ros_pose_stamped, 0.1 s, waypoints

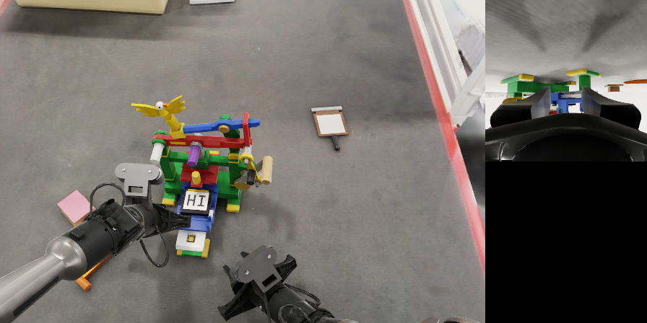R 283 -12 50, 64 54 -55, -65 76 1, 36. L 371 151 82, 50 -5 -86, 8 100 -1, 16. Camera 22 -23 795, 56 0 -83, 1 -100 0
right_pose: {position: {x: 0.2831, y: -0.0125, z: 0.0505}, orientation: {x: -0.301, y: 0.828, z: 0.165, w: 0.444}}
right_gripper: {position: 0.0361}
left_pose: {position: {x: 0.3711, y: 0.1511, z: 0.0820}, orientation: {x: 0.037, y: 0.964, z: -0.015, w: 0.262}}
left_gripper: {position: 0.0157}

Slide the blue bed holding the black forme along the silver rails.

right_pose: {position: {x: 0.2828, y: -0.0122, z: 0.0512}, orientation: {x: -0.302, y: 0.828, z: 0.165, w: 0.442}}
right_gripper: {position: 0.0364}
left_pose: {position: {x: 0.3649, y: 0.1514, z: 0.0848}, orientation: {x: 0.039, y: 0.965, z: -0.014, w: 0.260}}
left_gripper: {position: 0.0000}
